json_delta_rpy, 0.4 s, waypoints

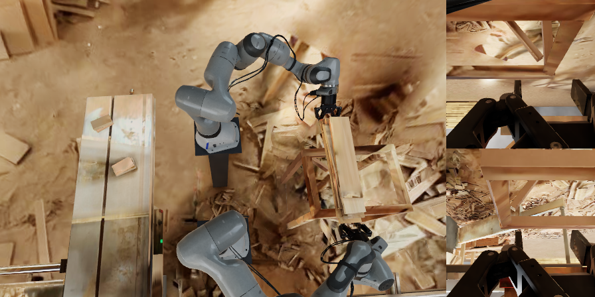R -634 -306 -44, 0 76 -65, -100 0 0, 56. L -637 203 -47, 0 -76 -65, 100 -1 0, 56. Camera -33 322 1355, -2 -35 -94, -100 7 0

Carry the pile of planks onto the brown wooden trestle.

{"right": {"position": {"x": 7.1, "y": -1.6, "z": -51.3}, "rotation": {"roll": 0.9, "pitch": 0.0, "yaw": 0.1}}, "left": {"position": {"x": 9.7, "y": -16.9, "z": -51.3}, "rotation": {"roll": -1.0, "pitch": 0.0, "yaw": 0.4}}}
